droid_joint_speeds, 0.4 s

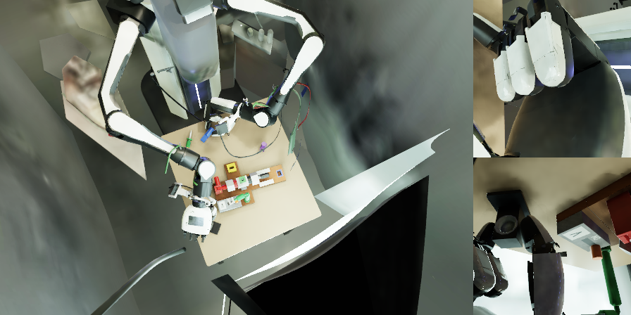R joints -22 -88 87 -74 -70 47, 568 -157 26, 45 48 -75, -75 66 -3, 24, tips 43 98 65, 46 48 71, 22 75 5, 35 74 -9, 46 75 -28. L joints 41 -79 66 109 -69 75, 244 -28 6, 17 -33 -93, -92 -39 -3, 17, tips 39 -95 71, 39 -51 72, 22 -73 14, 36 -74 -2, 51 -73 -16. Camera 766 -135 1452, -26 10 -96, 37 93 0

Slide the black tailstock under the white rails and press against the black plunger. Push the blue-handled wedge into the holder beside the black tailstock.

[0.00, 0.00, 0.00, 0.00, 0.01, 0.00, 0.88, 0.000, 0.000, 0.000, 0.000, 0.000, 0.000, 0.000, 0.000, 0.000, 0.000, 0.000, 0.000, 0.000, 0.000, 0.000, 0.01, 0.42, -0.28, -0.46, 0.09, 0.00, 1.00, 0.000, 0.000, 0.000, 0.000, 0.000, 0.000, 0.000, 0.000, 0.000, 0.000, 0.000, 0.000, 0.000, 0.000, 0.000]
